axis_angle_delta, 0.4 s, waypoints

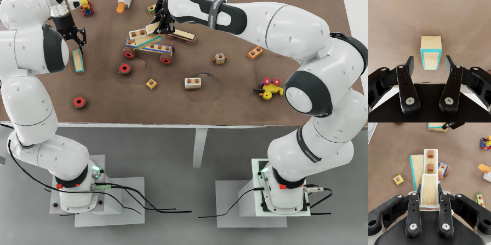R 456 87 219, -1 53 -85, 96 25 14, 32. L 464 437 39, -51 -12 -85, 24 -97 -1, 56. Camera -275 -21 1153, 36 0 -93, 1 -100 0

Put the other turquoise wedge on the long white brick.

right position: 0.0 0.0 0.0; rotation: -0.57 0.76 -0.32 0.1; gripper: 0.0
left position: -0.6 -0.3 -1.6; rotation: -0.04 -1.00 -0.09 1.4; gripper: 5.6
